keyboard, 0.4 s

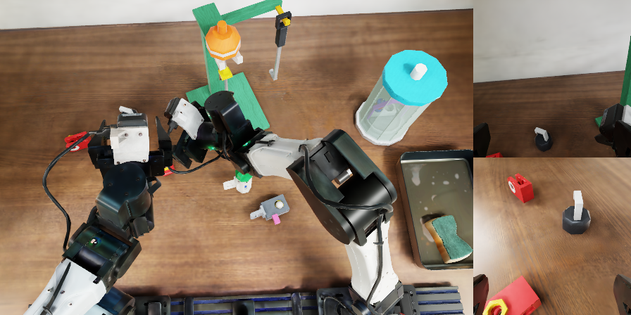R -156 799 370, -85 45 28, 33 3 94, 88. L -191 617 302, -17 19 97, 98 15 15, 87. Camera 890, -1 93 36, 100 1 0

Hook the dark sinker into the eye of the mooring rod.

R> a29 f18 w29 k1 l2
